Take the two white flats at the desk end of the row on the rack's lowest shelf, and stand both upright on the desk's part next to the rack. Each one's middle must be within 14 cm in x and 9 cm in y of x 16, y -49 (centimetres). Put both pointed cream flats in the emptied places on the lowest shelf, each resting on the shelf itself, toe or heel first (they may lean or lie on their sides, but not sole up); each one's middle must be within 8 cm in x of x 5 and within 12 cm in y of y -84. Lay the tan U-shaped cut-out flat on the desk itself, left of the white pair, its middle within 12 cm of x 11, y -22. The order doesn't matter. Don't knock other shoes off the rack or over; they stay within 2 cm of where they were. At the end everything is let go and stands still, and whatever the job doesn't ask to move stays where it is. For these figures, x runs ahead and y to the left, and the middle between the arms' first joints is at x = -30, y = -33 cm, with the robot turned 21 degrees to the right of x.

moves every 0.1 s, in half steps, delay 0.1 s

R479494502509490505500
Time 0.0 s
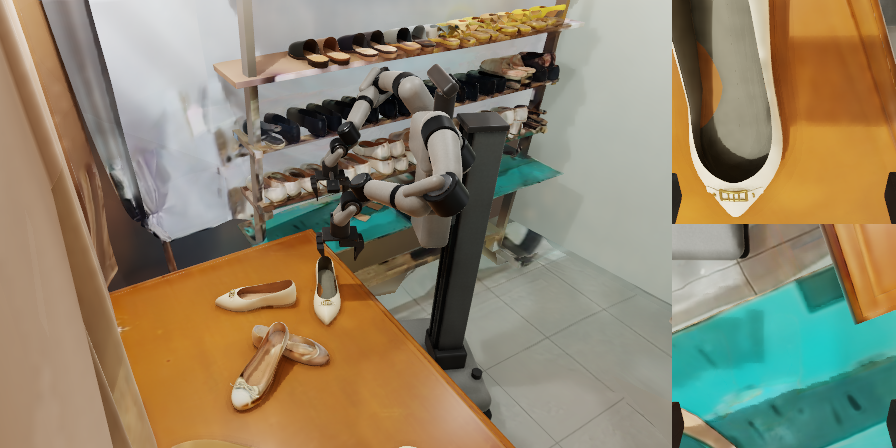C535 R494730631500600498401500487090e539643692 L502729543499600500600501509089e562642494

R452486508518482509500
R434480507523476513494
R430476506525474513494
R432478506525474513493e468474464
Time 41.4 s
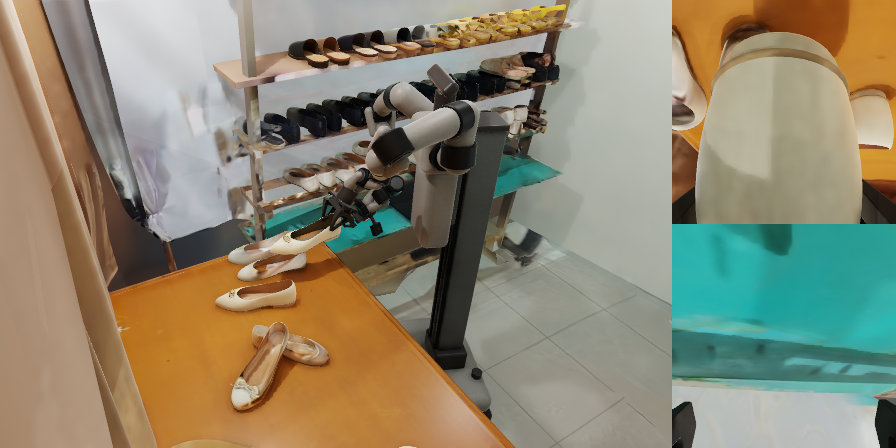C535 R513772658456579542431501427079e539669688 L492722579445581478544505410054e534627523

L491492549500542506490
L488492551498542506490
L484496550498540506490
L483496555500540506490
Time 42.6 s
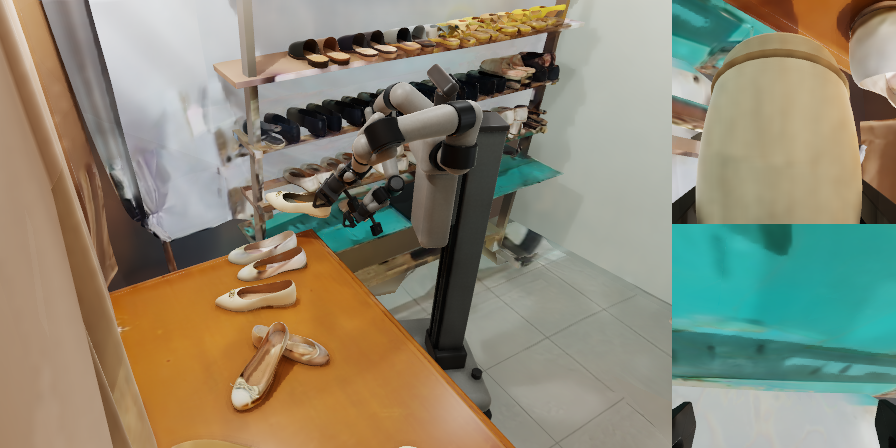C535 R513772658456579542431501427079e539669688 L481720615442576529460504409054e528625535

L470508571499530502490
L472510573501528502490
L468508570501522502490
L470510562500518500490
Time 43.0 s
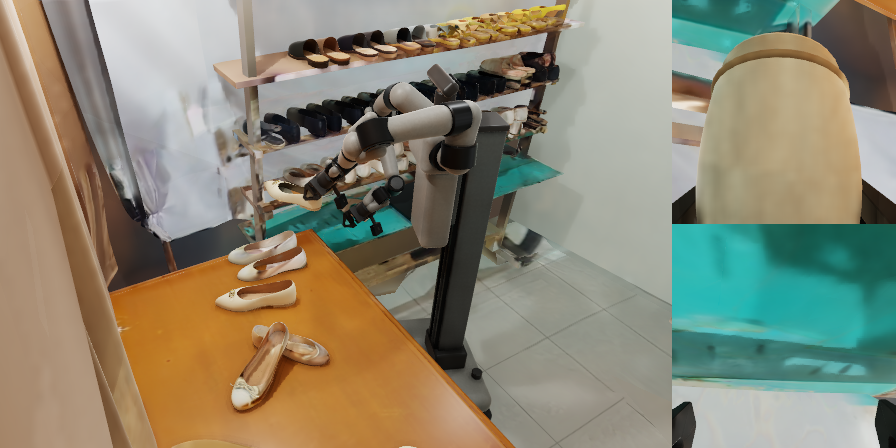C535 R513772658456579542431501427079e539669688 L473722627446575538445503417054e523628543

L477508554500514500490
L482506545502512501490
L491504533502508499490
L493504527502506499490
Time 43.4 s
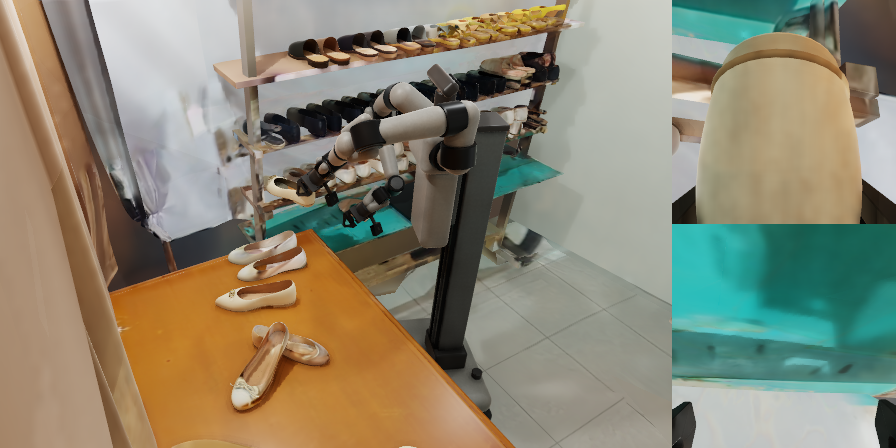C535 R513772658456579542431501427079e539669688 L469723634448575542440502420054e520632549

L491502525500506500490
L491502525
L494500523502506501490
L496500522502506499490
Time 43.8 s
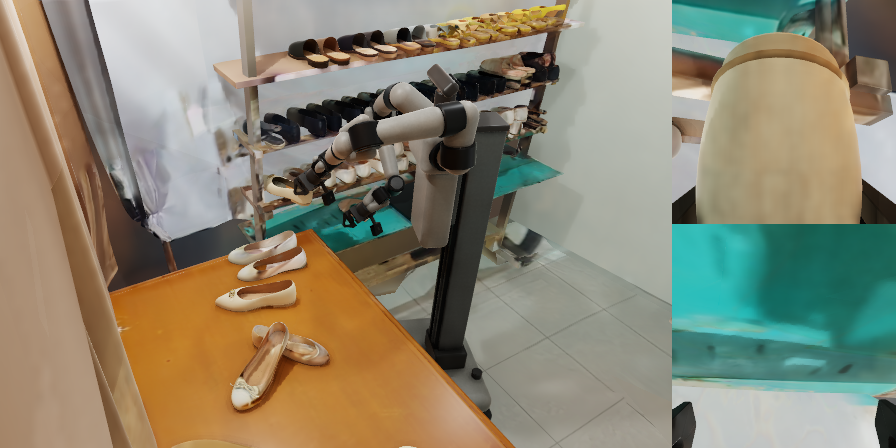C535 R513772658456579542431501427079e539669688 L467724638449575543438502422054e519633552

L497502518
L495500517
L497500518502504501490
L497500518
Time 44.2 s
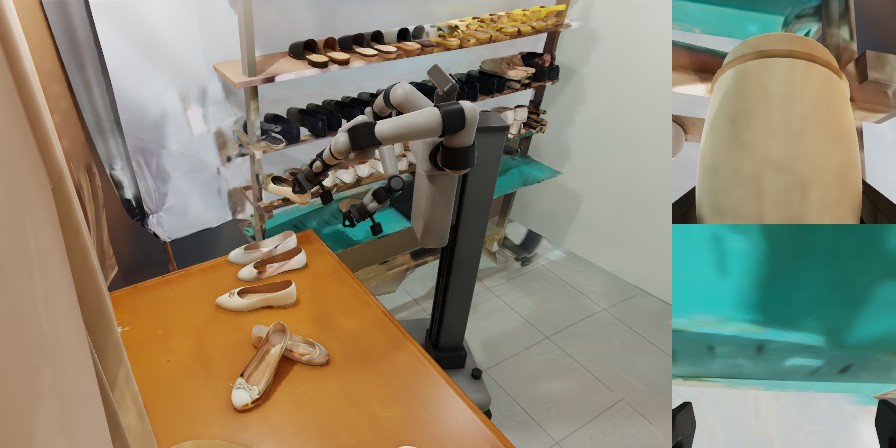C535 R513772658456579542431501427079e539669688 L465724640449575543437502422054e519635553

L501500513
L503498511
L504498509
L504498509
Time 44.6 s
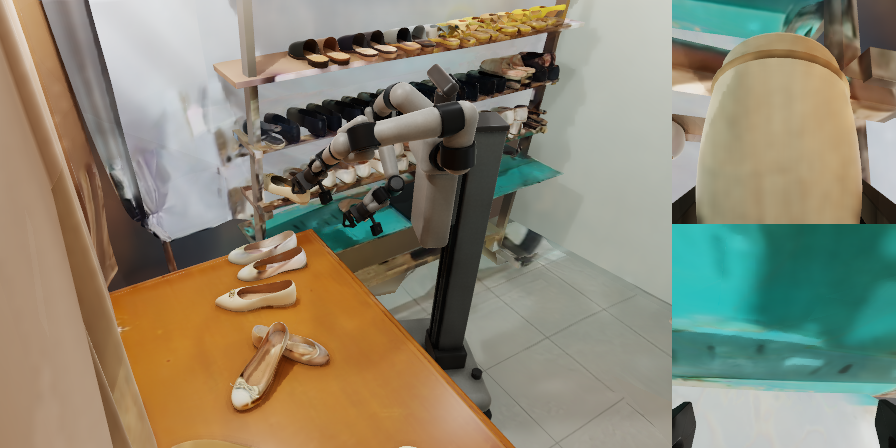C535 R513772658456579542431501427079e539669688 L465724640449574544437502423054e518635554

L504498509
L504498509
L500498506
hold
hold
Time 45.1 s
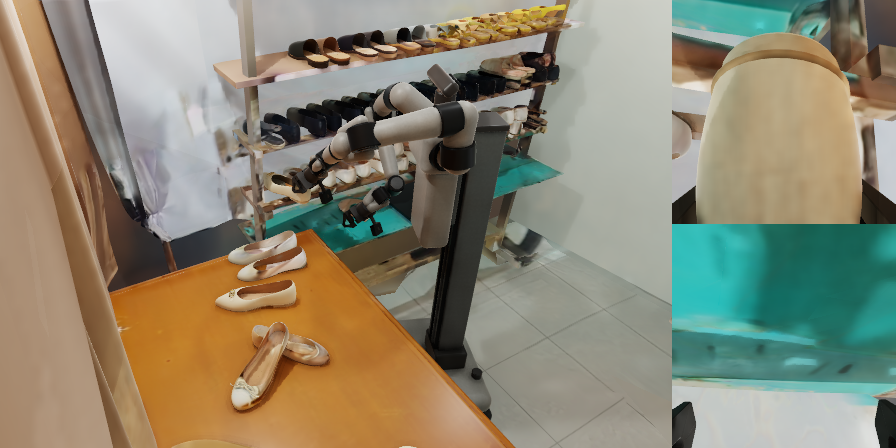C535 R513772658456579542431501427079e539669688 L465724642450574545436503423054e518635555

hold
hold
L477502516
L451504534
L450502540
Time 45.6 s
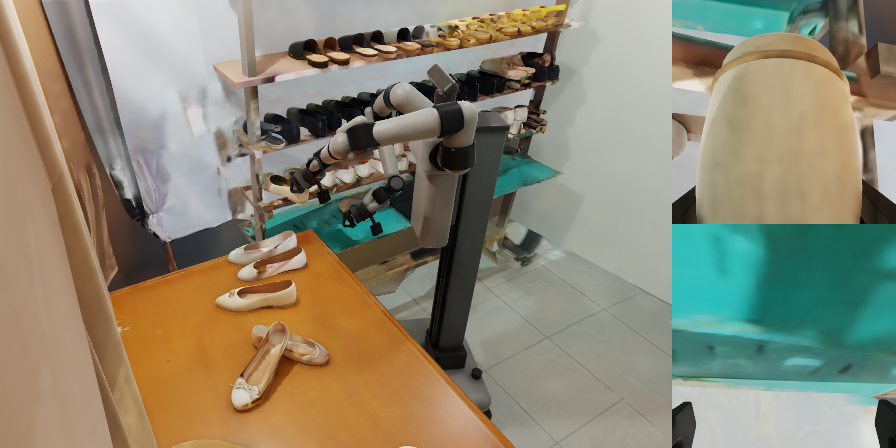C535 R513772658456579542431501427079e539669688 L462724643450574544436503423054e518637557

L459506543
L450508540502502501490
L448508538
L445512533
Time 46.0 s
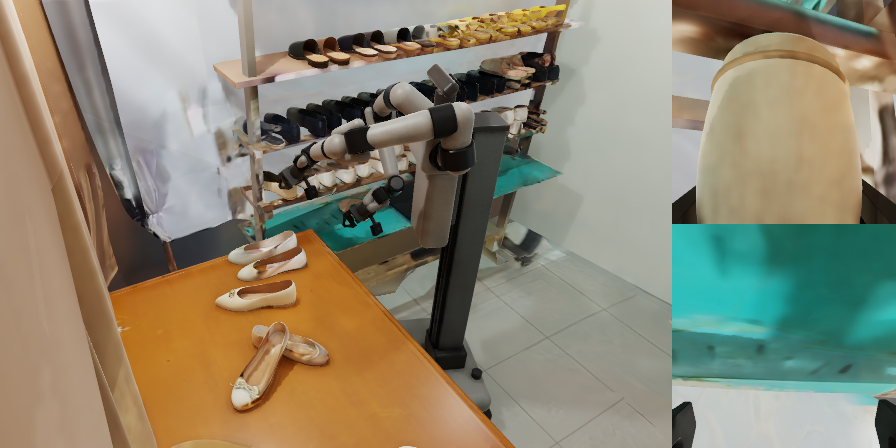C535 R513772658456579542431501427079e539669688 L451725651450574546435503424054e517643568

L442520532501498502490
L459514522
L487518511
L495522503499500498490
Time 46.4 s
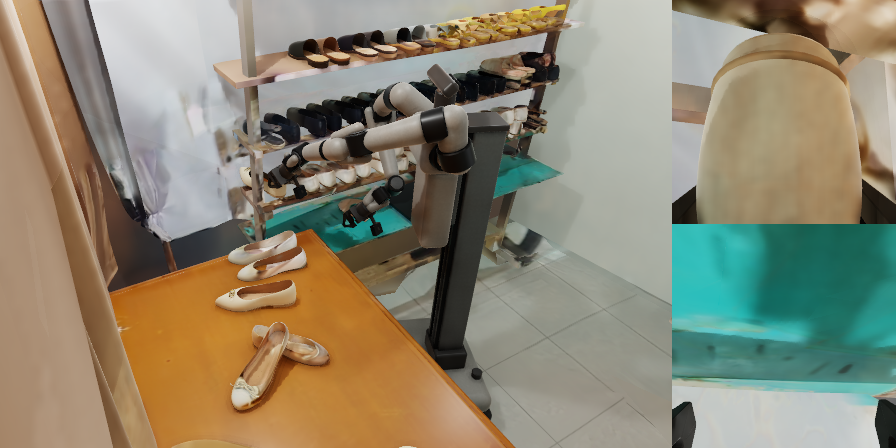C535 R513772658456579542431501427079e539669688 L442728657449572547435504424054e518651579

L494514498
L497508497
L499504498498500499514
L497502495498500499513
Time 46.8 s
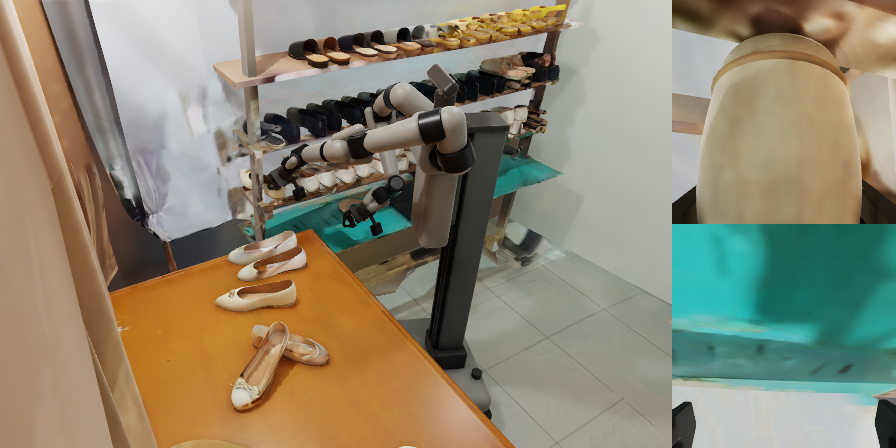C535 R513772658456579542431501427079e539669688 L441730657450573546435504424054e519652582

L497500495499500502512e496502491
L501502496e496502491
L501504496
L498504493
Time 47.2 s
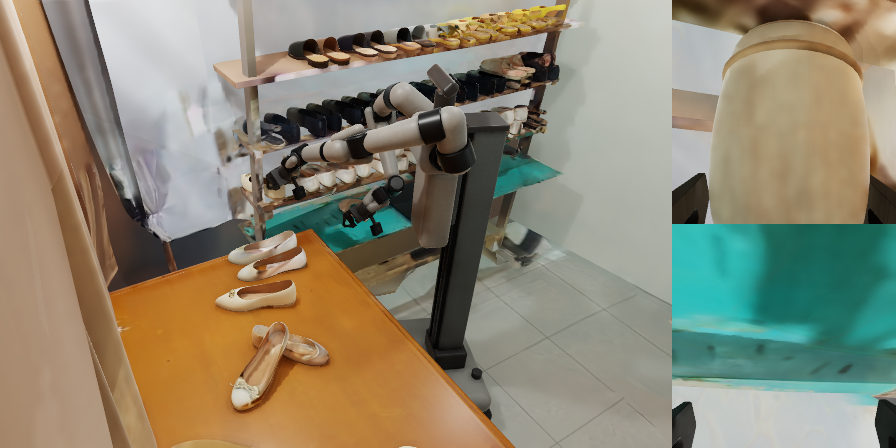C535 R513772658456579542431501427079e539669688 L442730658450573547434503425065e519652581

hold
L501478496
L504458493
L514448481
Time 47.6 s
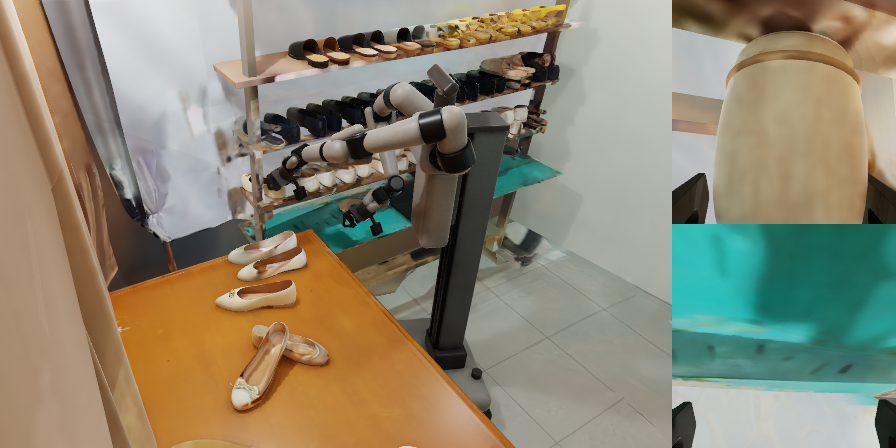C535 R513772658456579542431501427079e539669688 L443727658451573547435505425065e518650578

L522450467
L524458457
L521462452
L511478468
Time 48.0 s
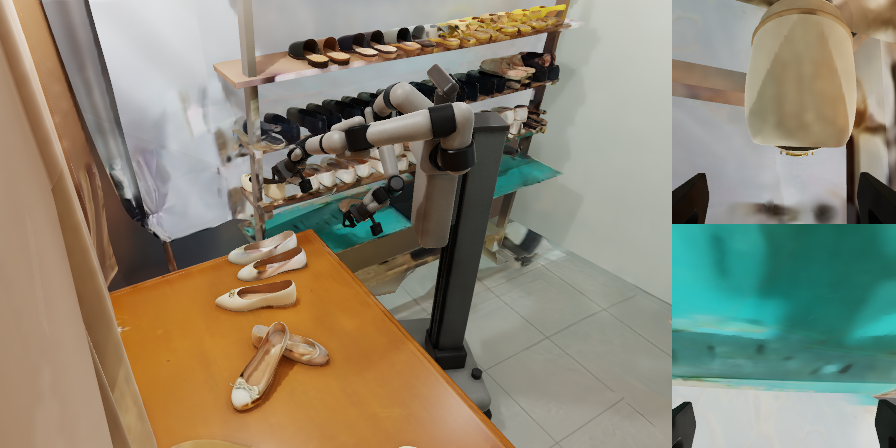C535 R513772658456579542431501427079e539669688 L449718652451573547434505425065e517641569

L500492485
L495500495
hold
hold
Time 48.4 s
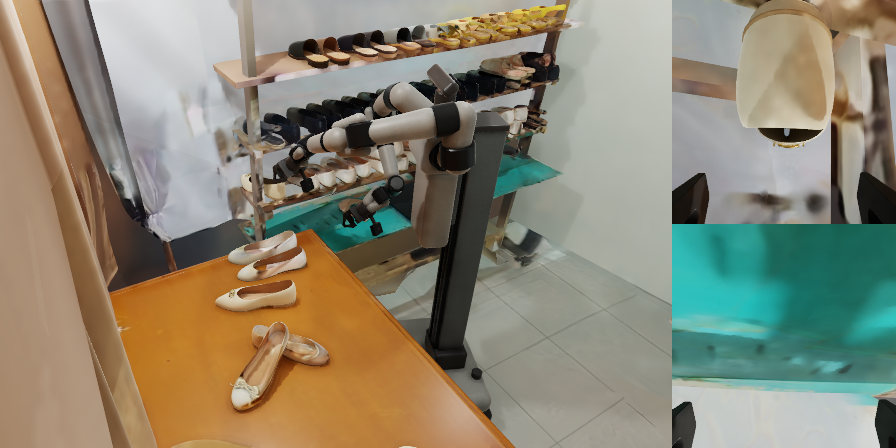C535 R513772658456579542431501427079e539669688 L449717650450573547435504424065e517637564

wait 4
L512498472
L524494444500498500500
L523494430
L512492427498492499500
L514494427498490499500
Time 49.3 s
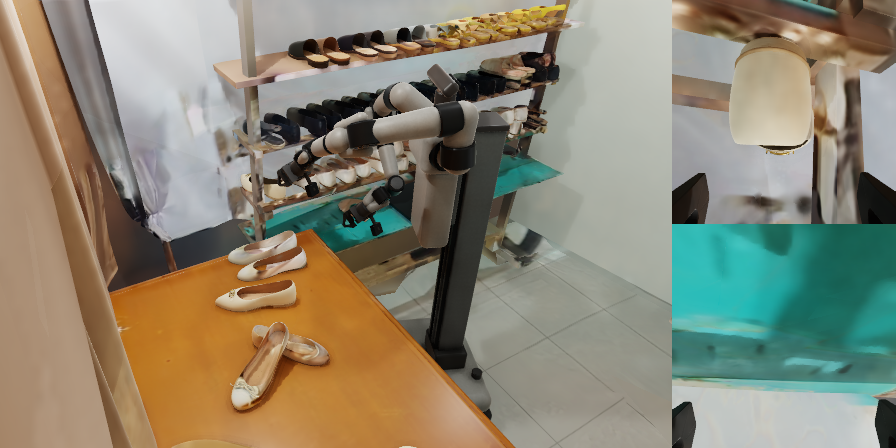C535 R513772658456579542431501427079e539669688 L454717639449573546436504423065e519633556

L520498429498492499500
L512500425500488500500
L509502422501484498500
L509504424499484498500
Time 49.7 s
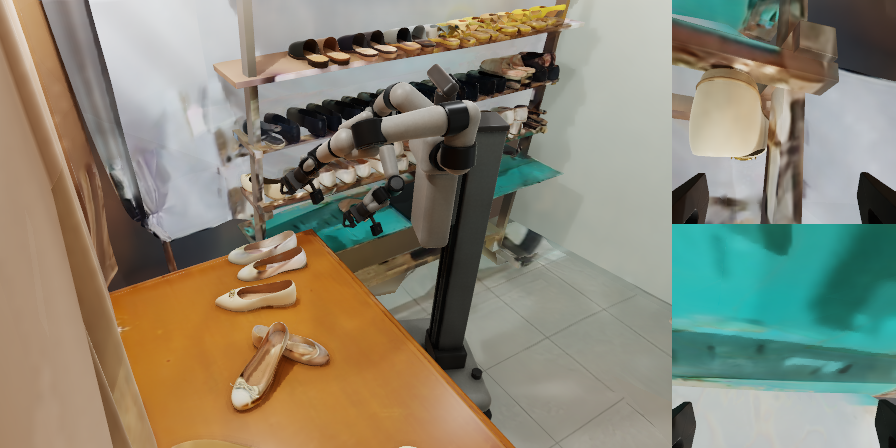C535 R513772658456579542431501427079e539669688 L457717627447574542441504419065e521629547

L508506425499482498500
L506506427499480498500
L506508427499480498500
L506508427498480499500
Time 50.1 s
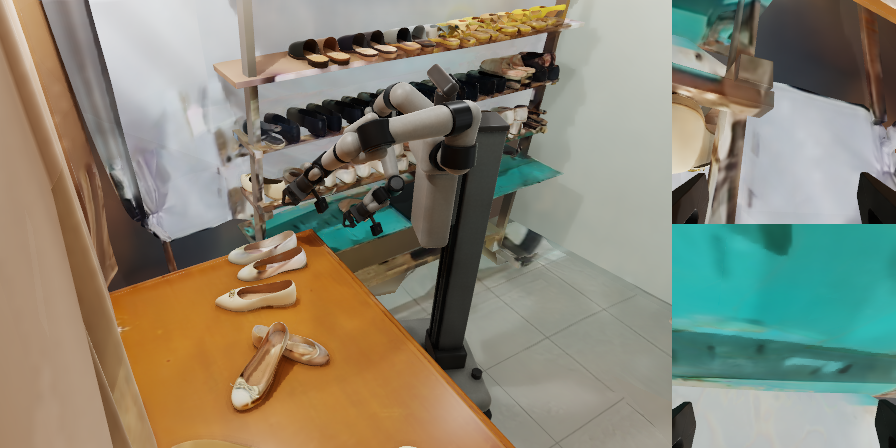C535 R513772658456579542431501427079e539669688 L459719612444575534452504412065e525627539

L506508425499480498500
L507510427499480498500
L504508426498480499500
L507508427499480498500
